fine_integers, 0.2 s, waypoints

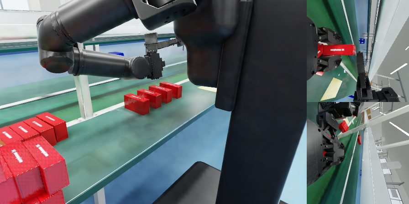R 366 -179 260, 69 68 -24, 65 -73 -20, 0. L 351 -148 176, 66 -73 -19, -72 -68 13, 40. Camera -286 584 375, 60 -70 -38, -76 -65 1
36550,-17877,25988,-20122,-5893,-14509,0,35050,-14805,17612,19280,-7120,14932,3969

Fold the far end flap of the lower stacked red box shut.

35804,-18663,26512,-20101,-5908,-14539,0,35050,-14805,17612,19280,-7114,14947,0
